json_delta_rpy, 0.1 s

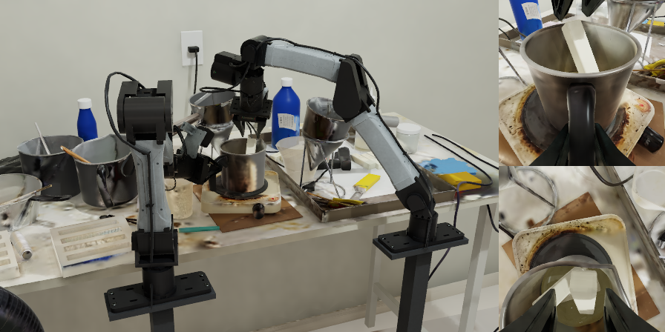R 364 -19 186, 35 -11 -93, -48 -88 -7, 38. L 301 100 129, 39 -87 -29, -91 -42 2, 18. Camera -953 469 675, 87 -32 -38, -35 -94 0

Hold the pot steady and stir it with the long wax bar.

{"right": {"position": {"x": 0.0, "y": -0.3, "z": -2.3}, "rotation": {"roll": 0.0, "pitch": 0.1, "yaw": -0.3}}, "left": {"grip": 0.00}}
